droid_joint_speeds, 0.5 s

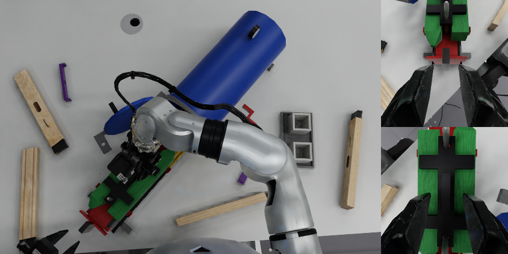R joints -87 -8 73 24 30 22 74, 200 126 139, -39 37 -84, 69 73 0, 35. L joints 94 45 56 -38 -44 -3 -56, 73 242 156, 52 -47 -72, -68 -73 -1, 27. Camera 123 12 839, 23 -1 -97, -4 -100 0

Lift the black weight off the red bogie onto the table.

[-0.02, 0.03, 0.12, 0.03, 0.09, -0.05, -0.10, 0.58, 0.00, 0.00, 0.00, 0.00, 0.00, 0.00, 0.00, 0.66]
